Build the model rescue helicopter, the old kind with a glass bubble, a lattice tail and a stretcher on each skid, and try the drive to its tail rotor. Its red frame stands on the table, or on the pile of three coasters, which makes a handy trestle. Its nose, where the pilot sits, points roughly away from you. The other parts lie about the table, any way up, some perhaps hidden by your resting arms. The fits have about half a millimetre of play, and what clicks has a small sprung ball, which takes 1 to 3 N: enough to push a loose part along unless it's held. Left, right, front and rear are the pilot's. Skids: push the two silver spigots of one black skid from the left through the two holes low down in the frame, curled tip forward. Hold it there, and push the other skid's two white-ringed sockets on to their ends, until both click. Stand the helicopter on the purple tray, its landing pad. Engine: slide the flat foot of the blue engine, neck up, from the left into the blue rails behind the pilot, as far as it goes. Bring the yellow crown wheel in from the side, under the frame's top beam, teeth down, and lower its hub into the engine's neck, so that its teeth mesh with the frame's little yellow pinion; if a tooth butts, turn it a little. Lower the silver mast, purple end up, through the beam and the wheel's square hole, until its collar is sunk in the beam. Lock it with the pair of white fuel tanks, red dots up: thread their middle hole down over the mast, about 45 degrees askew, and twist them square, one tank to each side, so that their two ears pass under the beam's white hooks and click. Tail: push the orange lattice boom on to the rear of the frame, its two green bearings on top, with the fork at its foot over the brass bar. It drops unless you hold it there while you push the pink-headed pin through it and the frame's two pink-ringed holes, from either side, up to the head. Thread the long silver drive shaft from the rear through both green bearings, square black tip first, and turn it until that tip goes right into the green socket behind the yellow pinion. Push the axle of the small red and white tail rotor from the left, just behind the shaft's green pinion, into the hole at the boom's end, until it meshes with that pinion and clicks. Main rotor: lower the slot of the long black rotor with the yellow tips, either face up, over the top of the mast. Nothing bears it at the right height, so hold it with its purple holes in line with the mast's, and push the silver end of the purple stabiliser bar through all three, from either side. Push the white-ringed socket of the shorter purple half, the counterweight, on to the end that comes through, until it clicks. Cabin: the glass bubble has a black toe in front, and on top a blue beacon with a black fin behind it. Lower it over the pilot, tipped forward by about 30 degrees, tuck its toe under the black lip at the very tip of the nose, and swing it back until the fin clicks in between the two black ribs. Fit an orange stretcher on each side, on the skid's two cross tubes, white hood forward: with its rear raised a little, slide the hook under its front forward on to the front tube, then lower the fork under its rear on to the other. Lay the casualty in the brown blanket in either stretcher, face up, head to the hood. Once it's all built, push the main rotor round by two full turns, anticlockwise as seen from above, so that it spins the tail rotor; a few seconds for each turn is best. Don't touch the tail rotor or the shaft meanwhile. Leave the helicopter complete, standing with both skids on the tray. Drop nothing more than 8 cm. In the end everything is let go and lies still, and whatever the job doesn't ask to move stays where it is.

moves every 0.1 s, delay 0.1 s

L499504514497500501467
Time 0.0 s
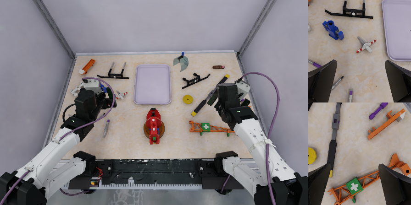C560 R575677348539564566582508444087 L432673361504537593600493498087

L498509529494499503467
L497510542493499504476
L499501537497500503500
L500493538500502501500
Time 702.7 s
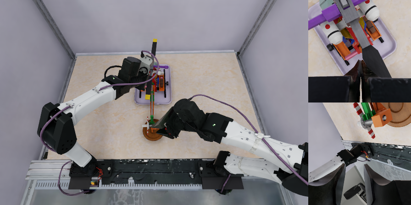C560 R494665315433566534553574459034 L485672379543560567583501445000

L537492497503497497500
L536493502502497497500
L538497506501497498500
L538498509501498499500
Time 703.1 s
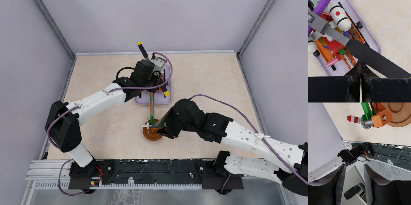C560 R494665315433566534553574459034 L497671376544558568584501445000

L535498511
L535500514
L532500517
L526500517
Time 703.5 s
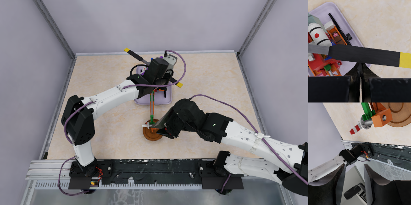C560 R494665315433566534553574459034 L510670380544557569584501446000

L520501518
L513502515
L512501516
L508501513
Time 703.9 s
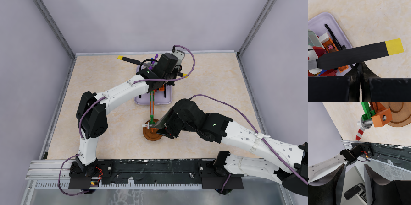C560 R494665315433566534553574459034 L518670386544556570584501446000

L505503511
L502503510
L502502510
L501501510
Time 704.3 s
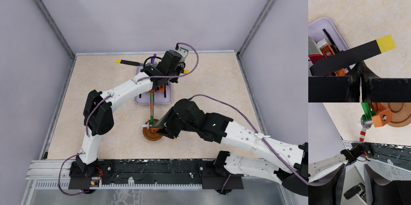C560 R494665315433566534553574459034 L521670389544557570584501446000

L501501510
L500501510
L499502509
L498503507
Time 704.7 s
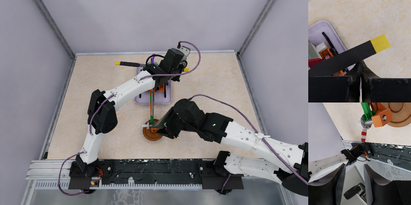C560 R494665315433566534553574459034 L524670391544557570584501446000

L497503504
L496502504
L496501504
L496500504
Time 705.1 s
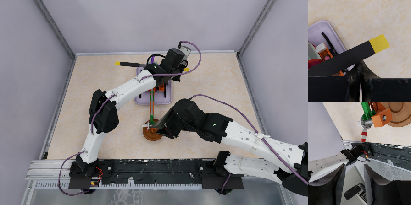C560 R494665315433566534553574459034 L524670392544557570584501446000

L496500504
L497500504
L497500503
L499500502
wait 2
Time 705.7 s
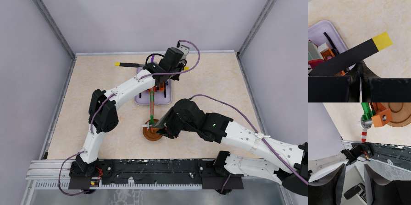C560 R494665315433566534553574459034 L523670393543557570585501447000

hold
L500495499
L499489499
L495478490
L490470480
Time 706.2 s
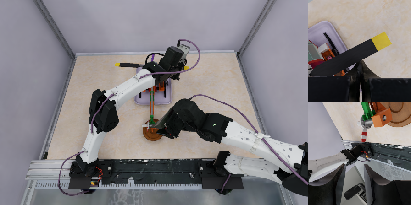C560 R494665315433566534553574459034 L523668393543557570585501447000

L482467477
L475455478
L469454492503499497500
L464461507503500497500
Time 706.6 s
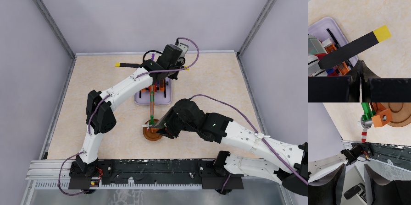C560 R494665315433566534553574459034 L519663390543559569585501447000

L462475518503500498500
L459486527
L461487527
L467484523502503499500
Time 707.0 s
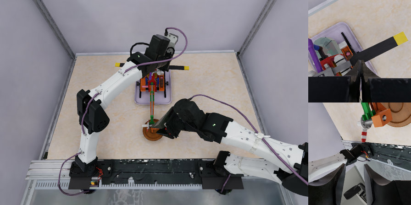C560 R494665315433566534553574459034 L508657397542556571586501449000

L470480522503504498500
L471481524504504498500
L472482525504503498500
L472487527503503498500
